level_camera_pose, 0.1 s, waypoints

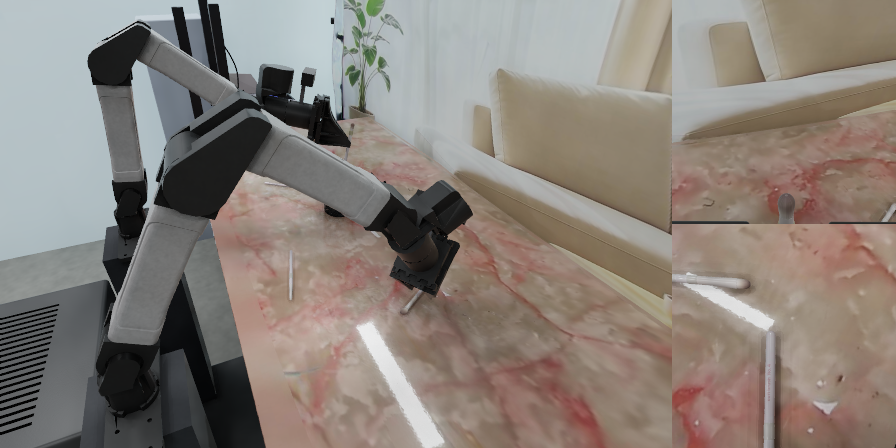R 158 500 517, 40 77 50, 79 -2 -61, 37. L 23 350 852, 98 19 -3, -1 -9 -100, 6. Camera 530, 0 56 83, 100 0 0
R539625379540577550579498439037 L506588463598519497499491400006

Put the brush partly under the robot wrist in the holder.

R536630379537580548579501438038 L506597462597524497500489401000
